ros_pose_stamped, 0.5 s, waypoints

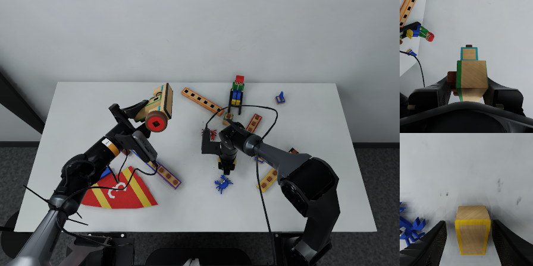R 291 -86 20, -2 0 -100, 100 -9 -2, 53. L 335 147 298, 81 -57 -13, 44 44 79, 43. Camera -4 14 884, 42 -1 -91, 1 -100 1
right_pose: {position: {x: 0.2911, y: -0.0857, z: 0.0202}, orientation: {x: -0.737, y: -0.676, z: 0.007, w: 0.004}}
right_gripper: {position: 0.0526}
left_pose: {position: {x: 0.3351, y: 0.1470, z: 0.2978}, orientation: {x: 0.522, y: 0.542, z: 0.097, w: 0.651}}
left_gripper: {position: 0.0427}

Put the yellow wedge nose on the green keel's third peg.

right_pose: {position: {x: 0.2912, y: -0.0857, z: 0.0200}, orientation: {x: -0.737, y: -0.676, z: 0.007, w: 0.004}}
right_gripper: {position: 0.0162}
left_pose: {position: {x: 0.3352, y: 0.1467, z: 0.2978}, orientation: {x: 0.522, y: 0.542, z: 0.098, w: 0.651}}
left_gripper: {position: 0.0284}
